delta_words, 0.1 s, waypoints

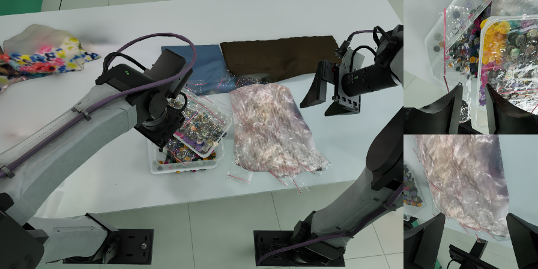R 306 591 356, -43 85 29, 89 46 -2, 86. L -79 563 263, -9 95 29, 60 -18 78, 32. Camera 701, 0 91 42, 100 0 0

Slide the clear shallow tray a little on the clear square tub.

R right 0 tipaway 0 open 1 L right 1 down 3 away 2 tipaway 0 close 1
